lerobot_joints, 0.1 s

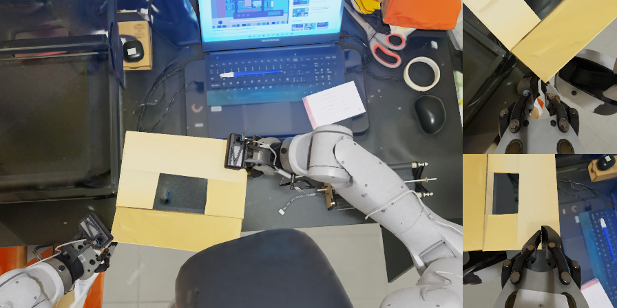R joints -67 -52 60 -114 -42 -29 58, 382 -50 155, 27 70 -66, 94 -35 1, 0. L joints 109 9 -66 -122 40 -13 6, 268 254 115, 33 -62 -71, -88 -48 0, 0. Camera 186 5 1252, 18 -4 -98, -23 -97 0
{"right_j1.pos": -66.6, "right_j2.pos": -51.7, "right_j3.pos": 59.6, "right_j4.pos": -114.4, "right_j5.pos": -41.9, "right_j6.pos": -28.6, "right_j7.pos": 57.9, "right_grip.pos": 0, "left_j1.pos": 109.5, "left_j2.pos": 9.2, "left_j3.pos": -66.5, "left_j4.pos": -121.5, "left_j5.pos": 40.1, "left_j6.pos": -12.7, "left_j7.pos": 6.2, "left_grip.pos": 0}

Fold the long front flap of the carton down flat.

{"right_j1.pos": -66.4, "right_j2.pos": -51.6, "right_j3.pos": 59.4, "right_j4.pos": -114.3, "right_j5.pos": -41.5, "right_j6.pos": -28.2, "right_j7.pos": 59.0, "right_grip.pos": 0, "left_j1.pos": 108.6, "left_j2.pos": 11.7, "left_j3.pos": -66.0, "left_j4.pos": -125.5, "left_j5.pos": 37.5, "left_j6.pos": -10.3, "left_j7.pos": 5.5, "left_grip.pos": 0}
